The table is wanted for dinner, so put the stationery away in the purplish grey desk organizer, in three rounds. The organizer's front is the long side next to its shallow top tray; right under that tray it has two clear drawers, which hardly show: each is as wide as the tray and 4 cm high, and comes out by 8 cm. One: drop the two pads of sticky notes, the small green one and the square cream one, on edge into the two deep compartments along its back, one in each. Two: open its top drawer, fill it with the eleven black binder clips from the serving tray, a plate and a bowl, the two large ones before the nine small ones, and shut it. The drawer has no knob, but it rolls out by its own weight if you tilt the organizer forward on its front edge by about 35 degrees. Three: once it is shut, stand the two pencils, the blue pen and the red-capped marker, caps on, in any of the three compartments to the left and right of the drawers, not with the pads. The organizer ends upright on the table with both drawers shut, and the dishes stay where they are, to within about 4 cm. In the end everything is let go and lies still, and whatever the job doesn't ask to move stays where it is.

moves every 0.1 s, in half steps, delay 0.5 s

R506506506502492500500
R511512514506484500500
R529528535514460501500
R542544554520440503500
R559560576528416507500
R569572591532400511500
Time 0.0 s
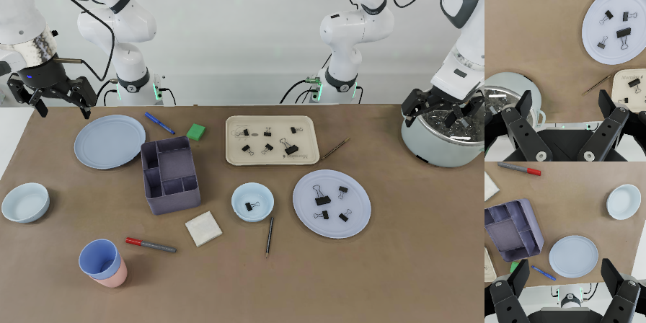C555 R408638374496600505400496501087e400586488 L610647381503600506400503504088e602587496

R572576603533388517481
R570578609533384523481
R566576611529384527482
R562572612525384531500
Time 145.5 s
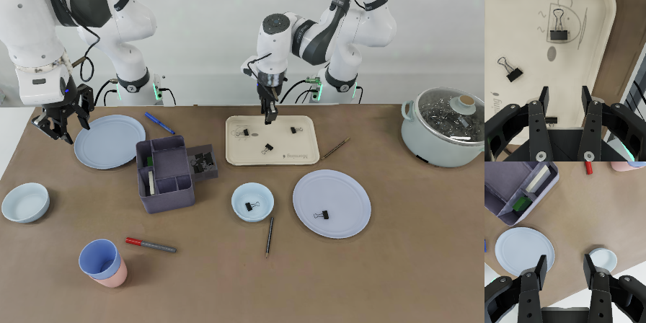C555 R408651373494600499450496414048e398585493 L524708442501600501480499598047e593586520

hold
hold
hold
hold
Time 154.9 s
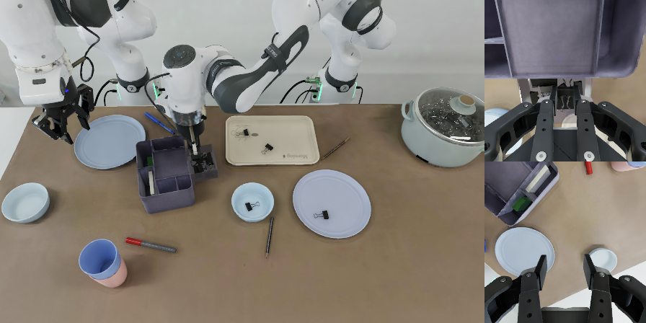C555 R408651373494600499450496414048e398585493 L469700395500600500477500597024e566612464

L508494506
L510496506
L510496504
L510496504
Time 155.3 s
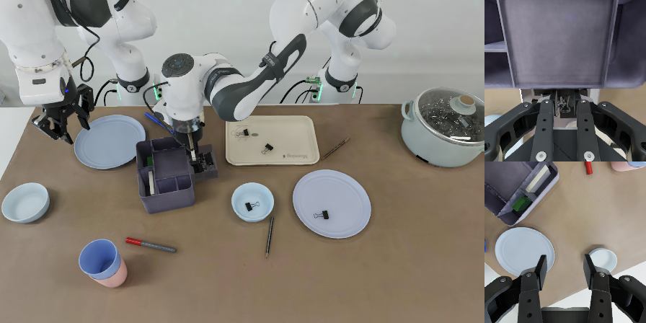C555 R408651373494600499450496414048e398585493 L468702393499600501476499597024e564614462

L510496506
L510498504
L508500504
L506502504
L506504502
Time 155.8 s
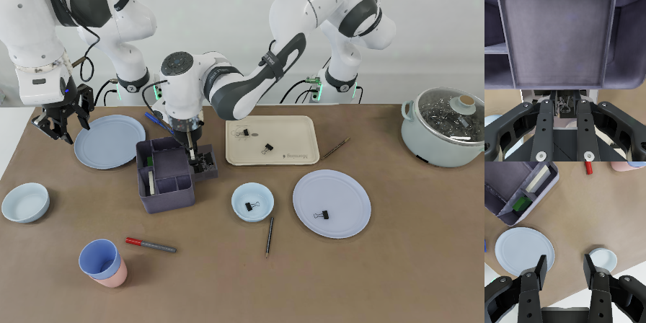C555 R408651373494600499450496414048e398585493 L467702393499600500476499597024e564614462

L504504500
hold
hold
hold
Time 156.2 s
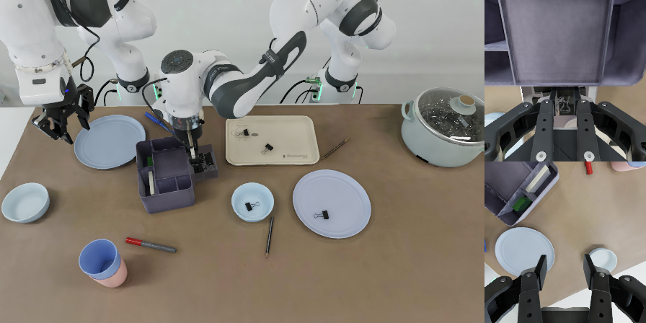C555 R408651373494600499450496414048e398585493 L468701394500600500476500597024e564614462

hold
hold
hold
L496500500500500502514
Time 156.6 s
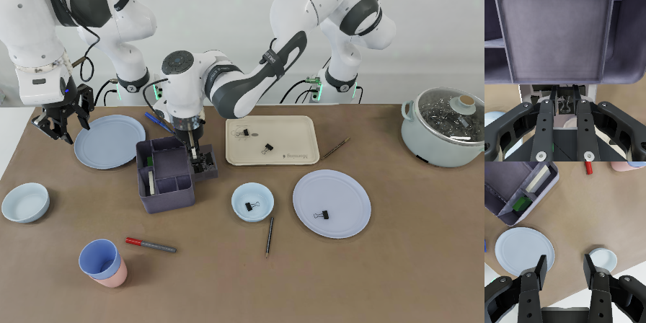C555 R408651373494600499450496414048e398585493 L469702394501600501476500597024e565613462

L496500500500500502509
L496484500500500502509
L498470502
L502446510
L505426518
L524438559
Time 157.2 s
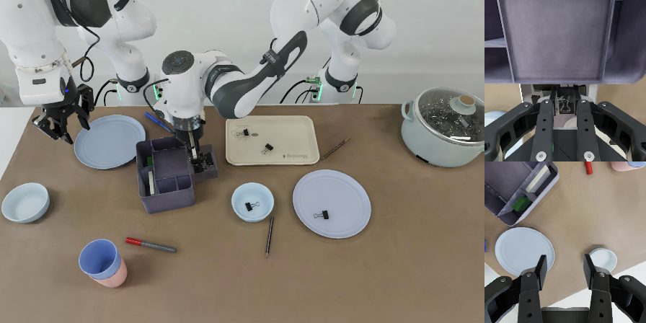C555 R408651373494600499450496414048e398585493 L469701394500600500476500597028e565613463

L538456594
L557490632504500498514
L570514653504500498514
L578536661502500498513
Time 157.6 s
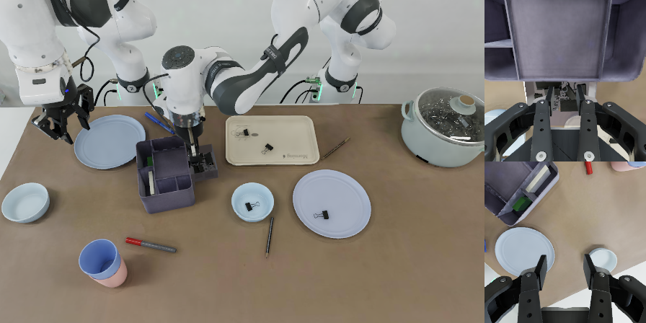C555 R408651373494600499450496414048e398585493 L468698394500600499476501597033e566612464

L584548659
L580556647
L575558637
L562552612500498502500
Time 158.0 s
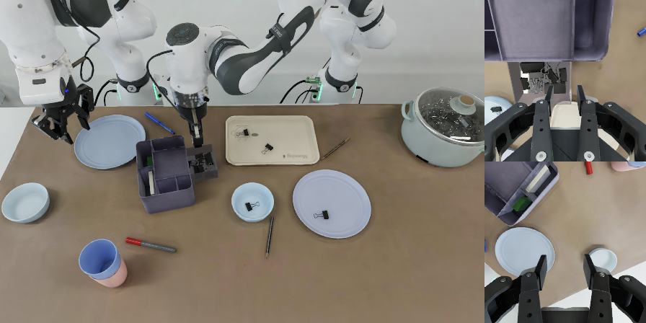C555 R408651373494600499450496414048e398585493 L472691405500600499478500597041e570604471

L548544594
L530528565
L514516545
L501502524
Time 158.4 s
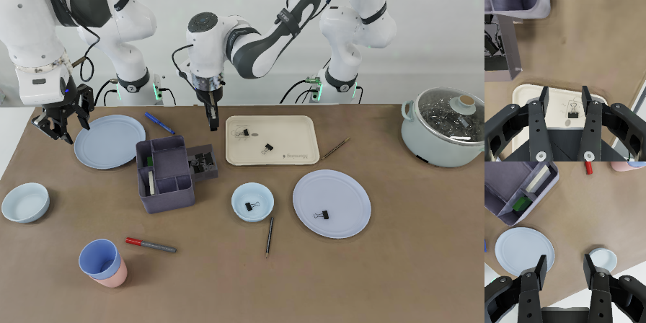C555 R408651373494600499450496414048e398585493 L482699428501600500479500598047e578593486

L492492512
L486488507
L484486505
L484486505
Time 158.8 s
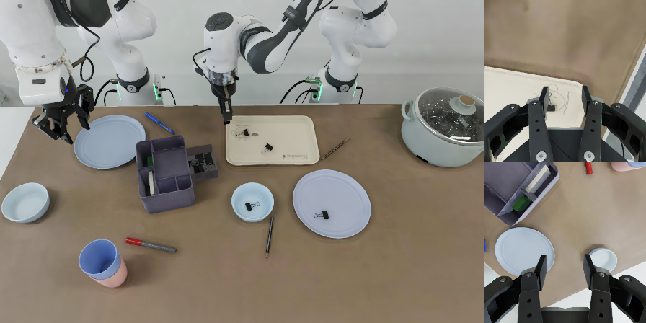C555 R408651373494600499450496414048e398585493 L490708442502600500479501598047e581589496

L484486505
L486486505
L490488502
L492492500
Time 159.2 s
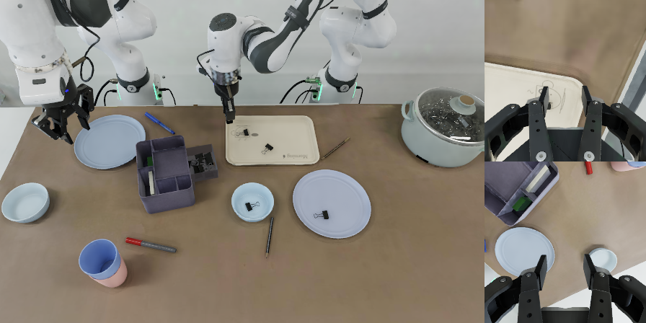C555 R408651373494600499450496414048e398585493 L492709443502600499478501598047e582589497

L494496498
L496498498
hold
hold
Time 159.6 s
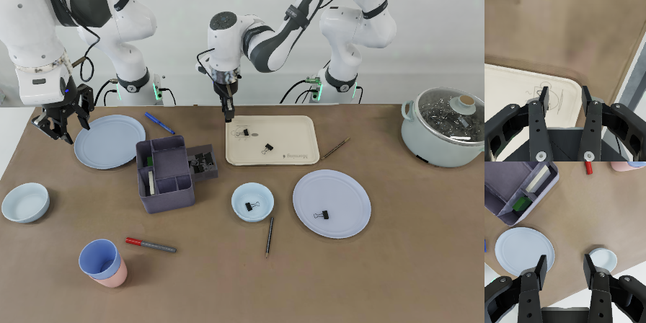C555 R408651373494600499450496414048e398585493 L491708444501600500477500597047e582589498

hold
hold
hold
hold
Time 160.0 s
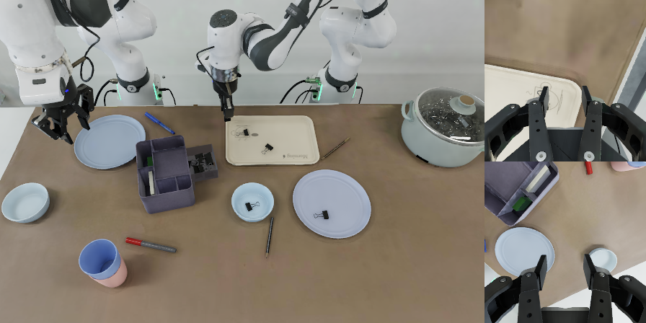C555 R408651373494600499450496414048e398585493 L490707444500600500477500597047e582588498

hold
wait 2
L498504500
L498504500
hold
